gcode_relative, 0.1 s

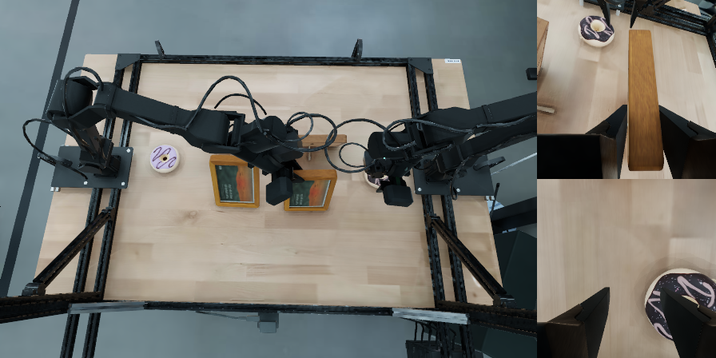R -51 -281 77, -20 19 -96, 98 0 -20, 39. L -62 -68 159, -16 -74 -66, -96 -3 27, 21. Camera -299 -6 884, 30 1 -95, 2 -100 -1

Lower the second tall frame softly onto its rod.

T1 G91 G1 X4.3 Y-3.0 Z-1.6 A-0.3 B-1.1 C0.1 S44.2
T2 G91 G1 X4.2 Y0.0 Z-0.8 A0.0 B1.6 C-0.1 S0.0
